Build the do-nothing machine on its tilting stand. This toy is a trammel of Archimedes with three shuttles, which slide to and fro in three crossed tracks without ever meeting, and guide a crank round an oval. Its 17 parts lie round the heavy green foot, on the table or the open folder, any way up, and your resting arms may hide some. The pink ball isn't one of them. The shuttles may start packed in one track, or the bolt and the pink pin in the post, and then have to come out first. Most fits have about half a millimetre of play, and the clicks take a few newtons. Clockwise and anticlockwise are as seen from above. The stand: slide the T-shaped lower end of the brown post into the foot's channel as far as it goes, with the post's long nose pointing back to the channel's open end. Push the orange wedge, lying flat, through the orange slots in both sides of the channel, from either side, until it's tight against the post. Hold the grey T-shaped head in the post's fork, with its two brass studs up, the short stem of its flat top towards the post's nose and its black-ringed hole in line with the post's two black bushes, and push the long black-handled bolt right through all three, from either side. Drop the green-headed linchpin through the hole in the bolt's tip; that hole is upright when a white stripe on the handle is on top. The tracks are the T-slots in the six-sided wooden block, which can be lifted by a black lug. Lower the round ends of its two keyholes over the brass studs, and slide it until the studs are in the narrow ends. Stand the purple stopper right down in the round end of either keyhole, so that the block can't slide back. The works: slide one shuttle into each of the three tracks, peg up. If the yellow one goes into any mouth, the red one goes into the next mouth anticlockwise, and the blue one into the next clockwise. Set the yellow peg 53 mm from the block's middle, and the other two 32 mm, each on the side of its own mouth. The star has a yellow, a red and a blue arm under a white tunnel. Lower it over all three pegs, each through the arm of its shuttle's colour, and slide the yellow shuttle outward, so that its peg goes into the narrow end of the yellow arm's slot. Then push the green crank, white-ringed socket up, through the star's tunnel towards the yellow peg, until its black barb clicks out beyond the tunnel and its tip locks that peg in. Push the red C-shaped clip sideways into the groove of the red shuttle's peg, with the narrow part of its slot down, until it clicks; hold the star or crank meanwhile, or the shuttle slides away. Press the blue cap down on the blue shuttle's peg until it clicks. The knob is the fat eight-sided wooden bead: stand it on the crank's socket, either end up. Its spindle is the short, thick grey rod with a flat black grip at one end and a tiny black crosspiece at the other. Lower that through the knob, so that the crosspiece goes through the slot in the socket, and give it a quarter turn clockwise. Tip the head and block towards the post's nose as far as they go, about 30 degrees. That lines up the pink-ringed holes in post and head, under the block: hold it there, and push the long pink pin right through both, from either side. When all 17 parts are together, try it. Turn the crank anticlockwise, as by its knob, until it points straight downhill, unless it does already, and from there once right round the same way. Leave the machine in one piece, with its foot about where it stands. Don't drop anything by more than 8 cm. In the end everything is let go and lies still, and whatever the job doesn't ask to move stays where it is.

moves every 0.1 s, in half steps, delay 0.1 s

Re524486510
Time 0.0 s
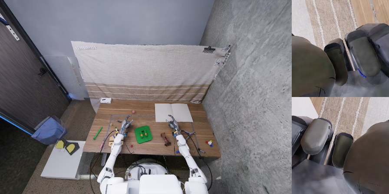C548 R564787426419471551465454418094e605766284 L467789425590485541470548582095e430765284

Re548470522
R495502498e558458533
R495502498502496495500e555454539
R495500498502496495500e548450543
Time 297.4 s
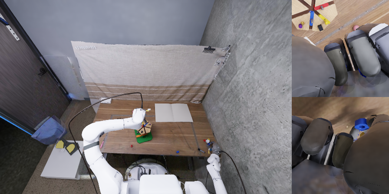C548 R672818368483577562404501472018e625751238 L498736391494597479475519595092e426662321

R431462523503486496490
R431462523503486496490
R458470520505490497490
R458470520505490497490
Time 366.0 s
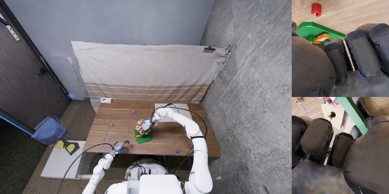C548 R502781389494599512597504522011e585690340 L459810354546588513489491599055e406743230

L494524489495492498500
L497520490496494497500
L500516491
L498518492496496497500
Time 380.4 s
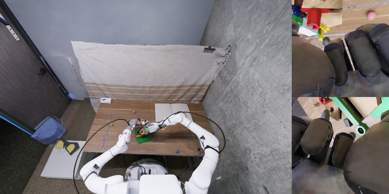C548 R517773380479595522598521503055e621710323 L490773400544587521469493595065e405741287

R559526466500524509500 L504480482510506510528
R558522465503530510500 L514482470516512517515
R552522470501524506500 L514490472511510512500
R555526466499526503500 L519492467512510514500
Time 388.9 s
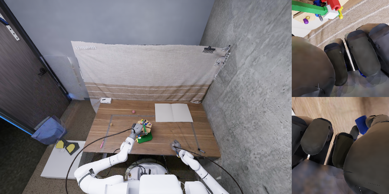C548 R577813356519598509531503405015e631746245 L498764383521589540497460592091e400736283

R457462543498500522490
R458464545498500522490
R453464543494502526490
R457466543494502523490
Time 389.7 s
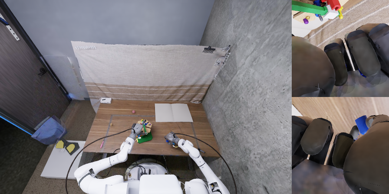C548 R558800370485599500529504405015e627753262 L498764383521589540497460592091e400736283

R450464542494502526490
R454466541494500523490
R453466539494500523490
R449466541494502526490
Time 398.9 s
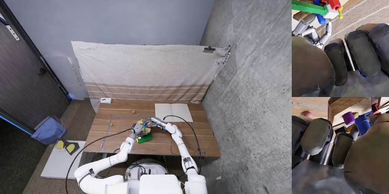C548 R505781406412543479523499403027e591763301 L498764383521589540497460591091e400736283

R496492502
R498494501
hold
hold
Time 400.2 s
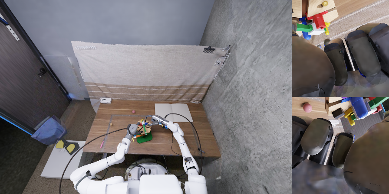C548 R509771406413544480523502403076e594762300 L484772387523589539484464592056e396731277

R519492472514496488518 L432530518496486493500e493492474
R517494468516494487506 L431532519495484496500e496498475
R517498464518494486500 L431532519497484495500
R518500461519494485500 L432532518496484493500
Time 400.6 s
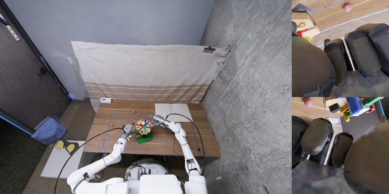C548 R511768401417553483527511404092e598763297 L471778391524589539473467591056e395729273

R517498459519494485500 L431534519496486493500
R518498461519494485500 L432530521497486495500
R519496458521494484500 L429532520497486495500e501508481
R518498461519494485500 L432530518496486493500e505516479
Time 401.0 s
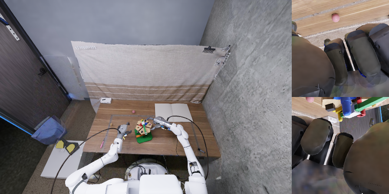C548 R514766393423563488532522408092e602763292 L459784394525589539463471588056e394728270

R517498459519494485500 L432534516495484491500
R517498459518496483500 L431532519496484493500
R517498459519494485500e538492469 L432530518496484493500
R517498459519494485500e539490470 L433530520496486493500
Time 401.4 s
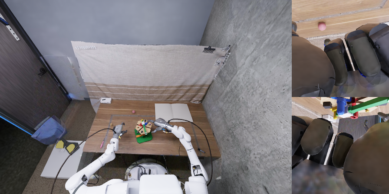C548 R517764386430571495538531413092e608763286 L446791397526588539452477585056e395731268

R519502458520494482500 L433532520496486493500e510526488
R516498458521494484500 L433530520496484493500e512530489
R517498459519494485500 L432532518496484493500
R519498458518494483500 L432532518496484493500
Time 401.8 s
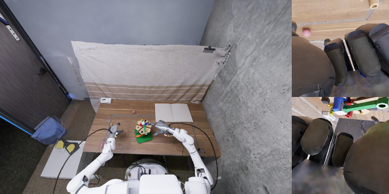C548 R520763379438578503545539420092e613762281 L433798401527588539443482580056e397735267

R517498459518494483500 L433530520495486491500
R515496460519494485500 L434528521495486491500
R515498460519494485500 L430528521496484493500
R515498460519494485500 L433528520498484492500
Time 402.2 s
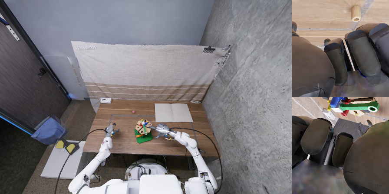C548 R522761372445583513552545428092e617760275 L420804404528588539434488574056e398738268

R514500463516496487500 L437530518498486492500
R513500468512496489500 L441530518496486493500
R509502475510496490500 L448526517496488493500
R508502482510498493500 L462518514497492495500
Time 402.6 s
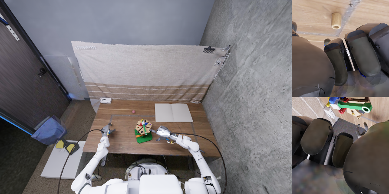C548 R524760366451585520557548434092e620759270 L409810408529587540427493568056e400741270

R505504488 L469514510498494496500
R503504494 L474512507498494496500
R501504497 L479512507498494496500
L482510505
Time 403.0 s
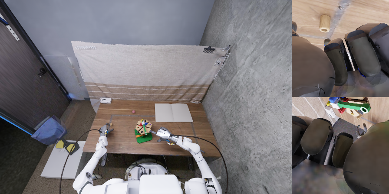C548 R525760365452585522558549435092e621759268 L403812409529587540424495565056e401742271

R501504497 L487508505499496498500
R502504499 L487508505
L488508504498496496500
L488508504
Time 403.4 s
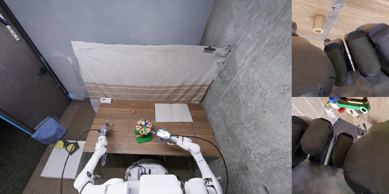C548 R525760365452585522558549435092e621759268 L401814410529587540423497563056e402743273

L490506503
L495502503
hold
hold
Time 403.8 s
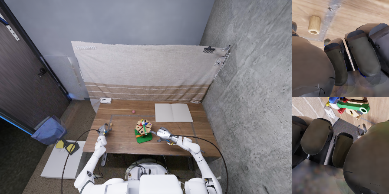C548 R525761365453585522558549435092e621759268 L399814410529587540422497563056e402744273

hold
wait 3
L497508520500502500486
L493516542500506500486
L490518553500508500494
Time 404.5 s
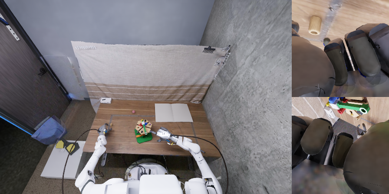C548 R525761365453585522558549435092e621759268 L399816414530587539424498565043e404744277

L489514551500506500500
L491508534
L498510526500502500500
L501516520
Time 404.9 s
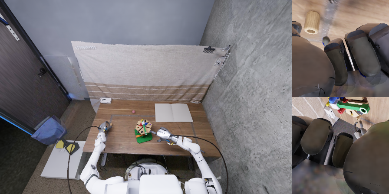C548 R525761365453585522558549435092e621759268 L398819421532587538426498567043e407746285

L503518519
L501510511
L502508508
L501510506
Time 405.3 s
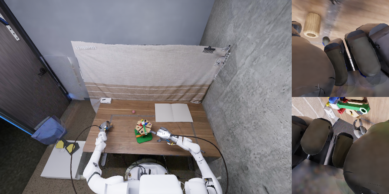C548 R525761365453585522558549435092e621759268 L399822424532587537426498568043e410748288

L504512507
L503510505
L503508505
L503508505
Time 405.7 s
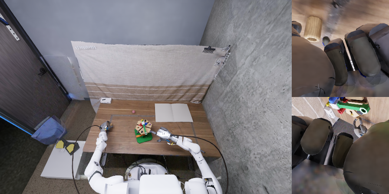C548 R525761365453585522558549435092e621759268 L399824425532587537426498568043e411748290

L500504504
hold
hold
hold
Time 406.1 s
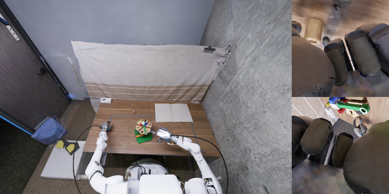C548 R525761365453585522558549435092e621759268 L400825425532587537426498568043e412749291

hold
L500500500503502501460
L500500500501502502460
L499502498500500500482
L500500500500500500482
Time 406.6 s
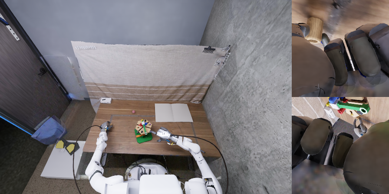C548 R525761365453585522558549435092e621759268 L400825425532587538427497568021e412748291

L499500498500500500482
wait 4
L499478498
L502454499
L516434496502504499490
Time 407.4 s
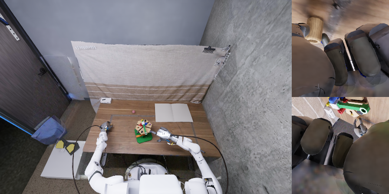C548 R525761365453585522558549435092e621759268 L400822424532587537426498568021e410747288

L533430489502510499490
L556434477501516502490
L572434469503520501490
L585438464503524501490
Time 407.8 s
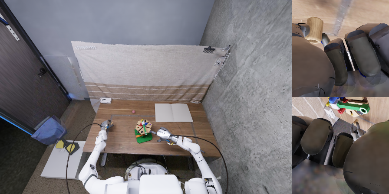C548 R525761365453585522558549435092e621759268 L409808421535587535433497574021e404742282

L586442461501524502490
L577448466500522500490
L566454471500520500490
L557462474503516501490
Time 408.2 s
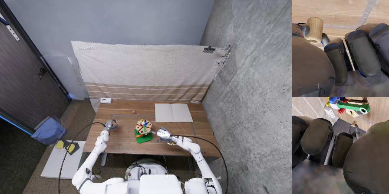C548 R525761365453585522558549435092e621759268 L424799414540587529445497584021e399737276

L558462473503516501490
L562462472501518502490
L561462474501518502490
L561462474502516499490
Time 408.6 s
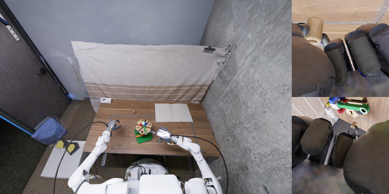C548 R525761365453585522558549435092e621759268 L436792408542587525455496589021e396732273

L561464474502516499490
L561464474503518501490e498498488
L561464474503518501490e500504487
L563464473502516499490
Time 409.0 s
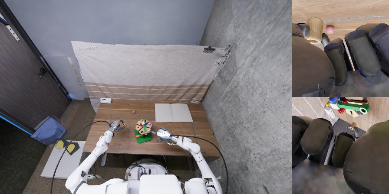C548 R525761365453585522558549435092e621759268 L448786403545587520465496594021e395729271

L561464474502516499490
L561466474501518502490
L563466473501518502490e503510494
L563466473503518501490e506518494
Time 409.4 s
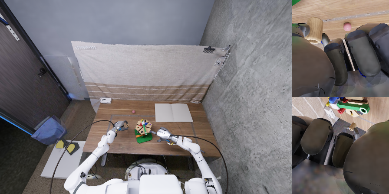C548 R525761365453585522558549435092e621759268 L460780397546588515477496597021e395729270

L564466475504516498490
L564468475502518499490
L564468475502518499490
L566470474502518499490
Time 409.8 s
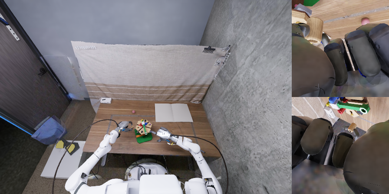C548 R525761365453585522558549435092e621759268 L472775392548587510488495599021e395731270

L566472471503518501490e508520507
L565472472503518501490e511524508
L567470473504518498490
L568470475504518498490
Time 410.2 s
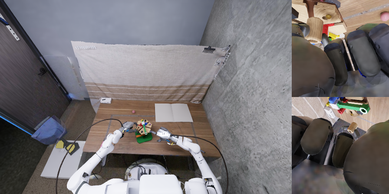C548 R525761365453585522558549435092e621759268 L484770386549587504500495600021e397733272

L567474473502518499490
L566478471502518499490
L563480473503516501490
L556484477502514499490
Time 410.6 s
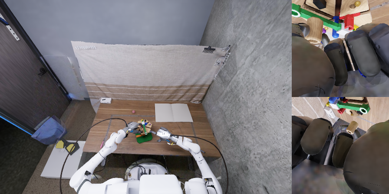C548 R525761365453585522558549435092e621759268 L496767380549587499512494599021e398735275

L538486486502510499490
L529498491502508499490
L527504490502508499490
L526508489500508500490
